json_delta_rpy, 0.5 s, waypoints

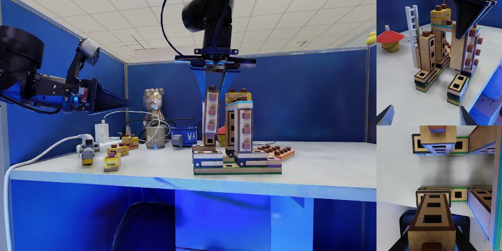R 335 -74 169, 24 6 -97, -1 -100 -6, 31. L 305 110 155, 47 -87 -13, -88 -47 0, 56. Camera -54 -23 124, 100 1 -4, 1 -100 -1

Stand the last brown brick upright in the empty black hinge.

{"right": {"position": {"x": -1.0, "y": -6.3, "z": -15.0}, "rotation": {"roll": -3.5, "pitch": -0.8, "yaw": 0.2}, "grip": 0.20}, "left": {"position": {"x": -3.5, "y": -1.0, "z": -3.5}, "rotation": {"roll": 0.0, "pitch": 0.9, "yaw": -0.9}, "grip": 0.64}}
